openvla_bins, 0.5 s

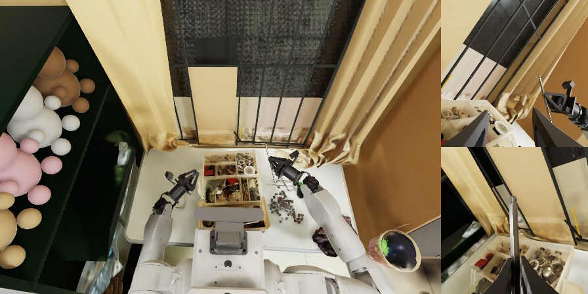R 239 57 1253, -71 -54 46, 65 -25 71, 9. L -117 121 1241, 68 -72 13, 42 24 -88, 40. Camera 1424, -2 -56 -83

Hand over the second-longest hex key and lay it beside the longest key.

79 127 115 140 94 137 0 168 124 120 140 165 125 114
